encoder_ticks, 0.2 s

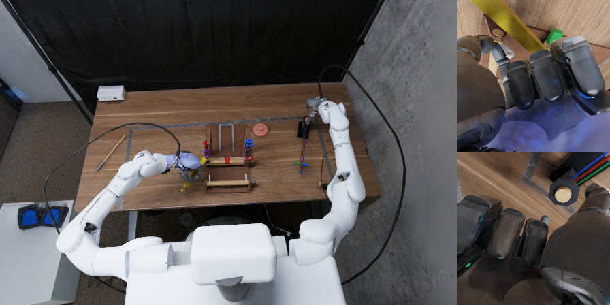R joints -10 -45 -30 -60 -49 10 41, 723 -438 137, -4 -21 -98, -97 24 -1, 66, tips -70 -128 238, -67 -206 237, -27 -148 136, -6 -149 133, 15 -156 127. L joints 42 68 26 -119 17 -20 -45, 399 135 133, -25 -4 -97, 82 -54 -19, 0, tips -45 169 221, -47 174 224, -23 156 128, -5 159 123, 14 165 116. Camera -113 17 1304, 48 -2 -87, -4 -100 0
1929,1534,1702,1369,1488,2164,2516,66,-70,-128,238,-67,-206,237,-27,-148,136,-6,-149,133,15,-156,127,2522,2819,2341,688,2242,1826,1535,0,-45,169,221,-47,174,224,-23,156,128,-5,159,123,14,165,116

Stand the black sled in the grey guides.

1950,1556,1682,1397,1464,2149,2514,68,-70,-128,238,-67,-206,238,-27,-148,137,-6,-149,133,15,-156,127,2522,2818,2341,689,2243,1826,1534,0,-45,169,221,-47,174,223,-23,156,128,-4,159,124,14,165,116
